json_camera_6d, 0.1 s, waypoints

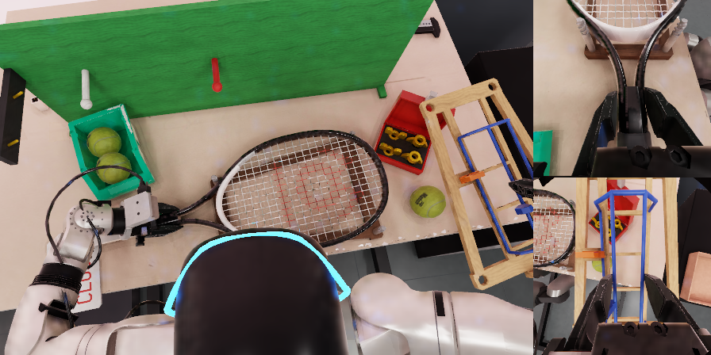R 418 4 525, -19 -15 97, 94 -32 13, 43. L -183 83 666, 78 3 62, 22 92 -33, 32. Camera 692, 0 -31 -95
{"right": {"position": [0.418, 0.004, 0.525], "rotation": [-0.294, -0.934, -0.204, 0.937, -0.324, 0.131], "gripper": 0.043}, "left": {"position": [-0.183, 0.083, 0.666], "rotation": [0.579, -0.396, -0.712, 0.221, 0.918, -0.330], "gripper": 0.032}}

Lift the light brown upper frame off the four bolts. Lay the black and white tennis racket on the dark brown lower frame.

{"right": {"position": [0.366, -0.013, 0.532], "rotation": [-0.470, -0.855, -0.220, 0.840, -0.510, 0.186], "gripper": 0.001}, "left": {"position": [-0.183, 0.090, 0.676], "rotation": [0.599, -0.395, -0.697, 0.213, 0.917, -0.337], "gripper": 0.000}}
